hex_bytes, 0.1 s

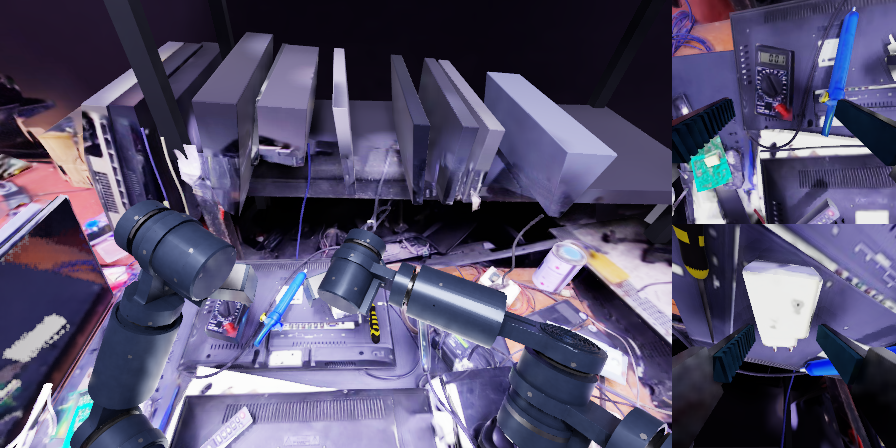R -8 638 436, -16 93 34, -91 0 -42, 58. L -225 528 355, -5 94 33, 99 8 -8, 88. Base. Camera 719, -1 68 73, 100 1 0

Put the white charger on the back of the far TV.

8018067E58068047F25F380080080080080080009F800800800
